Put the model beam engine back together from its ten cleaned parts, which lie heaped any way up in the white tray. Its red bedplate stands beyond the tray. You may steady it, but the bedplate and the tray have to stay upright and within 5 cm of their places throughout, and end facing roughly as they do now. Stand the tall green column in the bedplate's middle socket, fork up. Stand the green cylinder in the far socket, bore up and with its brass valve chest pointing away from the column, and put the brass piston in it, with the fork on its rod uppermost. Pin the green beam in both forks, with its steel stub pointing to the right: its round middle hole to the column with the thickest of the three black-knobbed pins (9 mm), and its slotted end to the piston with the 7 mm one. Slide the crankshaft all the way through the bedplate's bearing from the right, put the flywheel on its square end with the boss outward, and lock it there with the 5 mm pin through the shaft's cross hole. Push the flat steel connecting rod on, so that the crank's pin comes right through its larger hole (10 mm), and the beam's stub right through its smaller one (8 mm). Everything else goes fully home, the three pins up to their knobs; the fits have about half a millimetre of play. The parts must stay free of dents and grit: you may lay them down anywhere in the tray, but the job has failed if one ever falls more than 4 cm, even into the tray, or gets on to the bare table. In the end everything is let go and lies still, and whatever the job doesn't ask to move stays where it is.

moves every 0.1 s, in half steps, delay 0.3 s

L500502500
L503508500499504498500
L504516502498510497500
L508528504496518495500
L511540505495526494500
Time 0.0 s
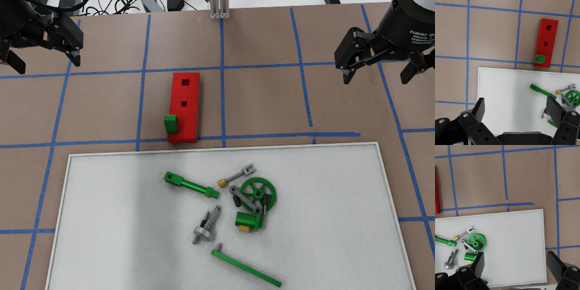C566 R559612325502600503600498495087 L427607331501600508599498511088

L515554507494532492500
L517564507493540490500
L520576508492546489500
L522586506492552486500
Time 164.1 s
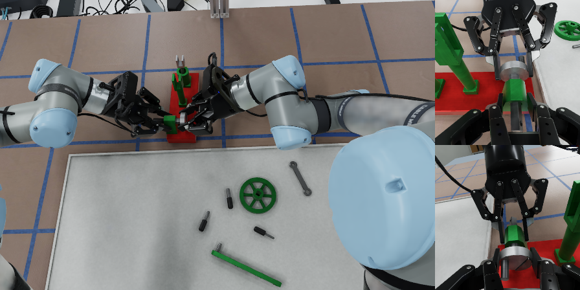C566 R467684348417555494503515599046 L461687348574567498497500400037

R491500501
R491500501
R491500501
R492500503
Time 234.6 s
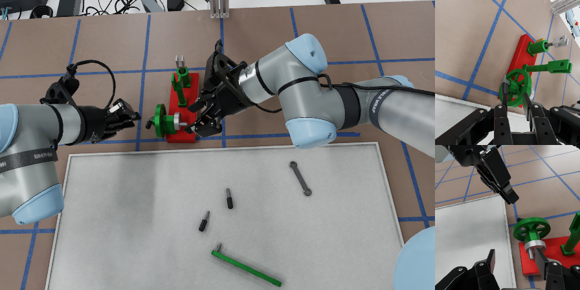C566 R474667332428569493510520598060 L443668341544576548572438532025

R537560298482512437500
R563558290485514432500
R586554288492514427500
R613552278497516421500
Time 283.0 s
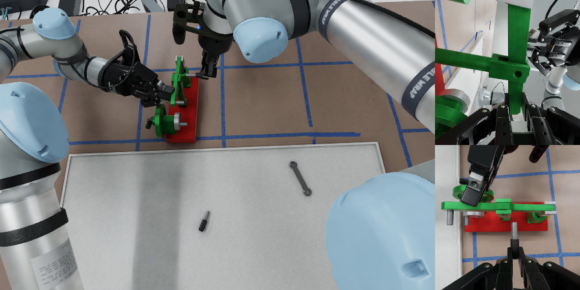C566 R485664369475597501503500600012 L468661354593494464501402520020

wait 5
R499500498
R499500496
R498500494
R497500492
R497500492
R497498492
R497498492
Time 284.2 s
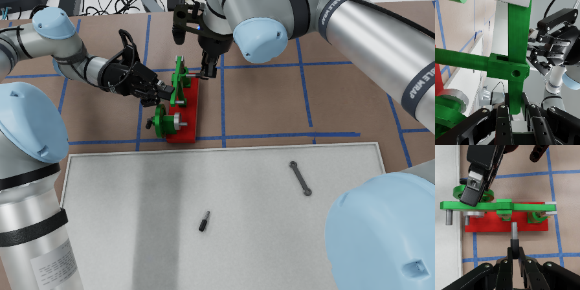C566 R484664369475597501503500600012 L468661354593493464501402520020

R497498492500502500490
R497498492
R497498492
R497498492
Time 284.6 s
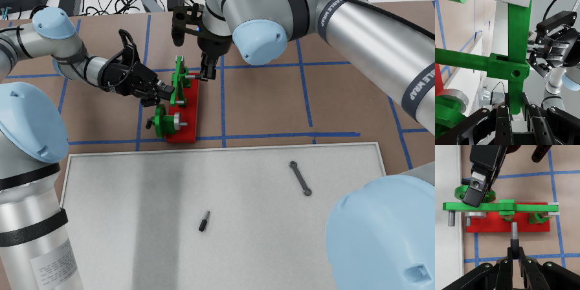C566 R484664368475597501504500600012 L467661354593494464501402520020

R497498492
R497498492
R497500492
R497500492
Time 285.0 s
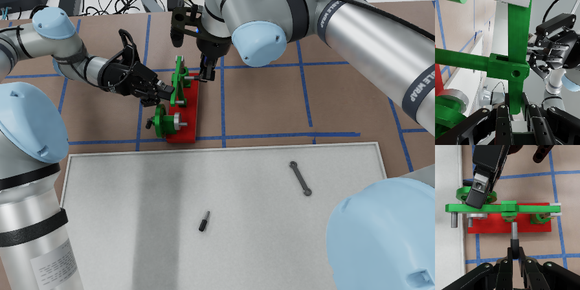C566 R484664367475597501504500600012 L467661354593494464501402520020

R497500492
R497498492
R496498495
R495498496
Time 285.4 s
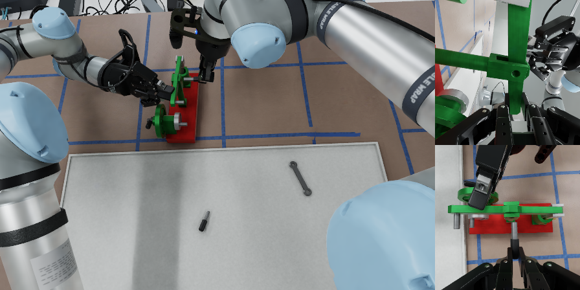C566 R483664366475597501504500600012 L467661354593494464501402520020

R494498499
R494498499
R493498500
R493498500
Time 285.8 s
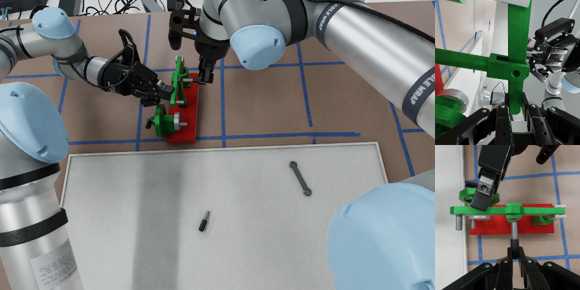C566 R483664366475597501504500600012 L467661354593494464501402520020

R494498502
R494500502
R496500501
hold
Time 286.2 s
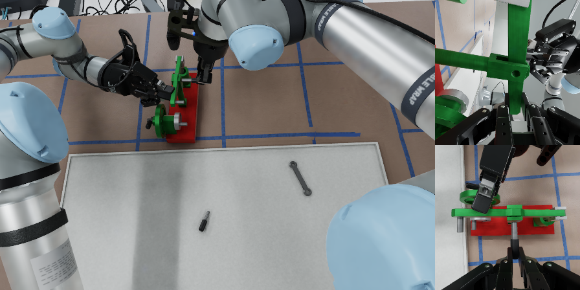C566 R482664365475597501504500600012 L467661354593494464501402520020

hold
R498502501
R498504501
R498504501
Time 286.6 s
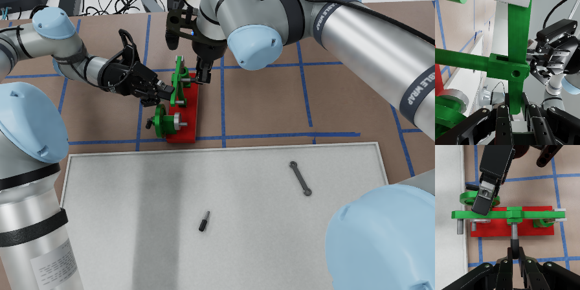C566 R481664366475597501504500600012 L467661354593494464501402520020

hold
R500500500
R500500500
R500500500
R497500500
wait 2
R496500501
R496500501
R496500501
R496500501
R494500499
hold
R497498500
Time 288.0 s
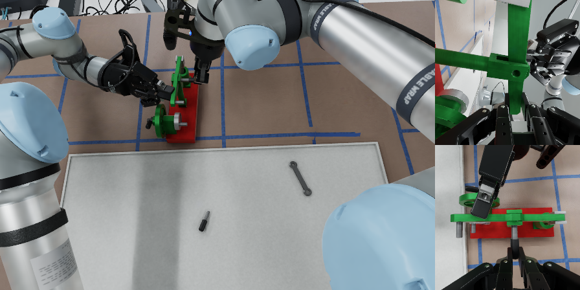C566 R480664366475597501504500600012 L467661354593494464501402520020

R500500500
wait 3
R502498499500498507490
R503496498502496513490
R503496498502496513490
R503496498501496512490
R503494498500498507490
